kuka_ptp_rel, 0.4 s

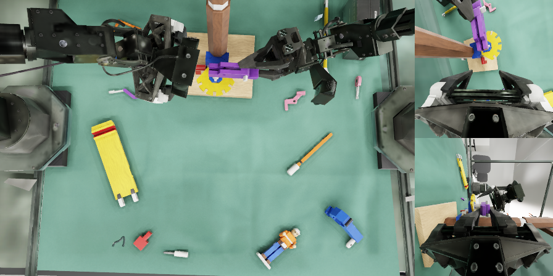R joints -37 16 47 -58 -76 -67, 101 -46 161, -32 95 1, 0 -1 100, 24. L joints 13 -5 32 8 34 26, 105 81 154, 19 -47 -86, -92 23 -33, 73. Camera -154 8 795, 17 3 -98, 1 -100 -3

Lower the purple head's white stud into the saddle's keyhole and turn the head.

R: PTP_REL {A1 0.01, A2 1.10, A3 0.02, A4 0.24, A5 -0.57, A6 -0.97}
R: GRIP(10.0)
L: GRIP(74.4)
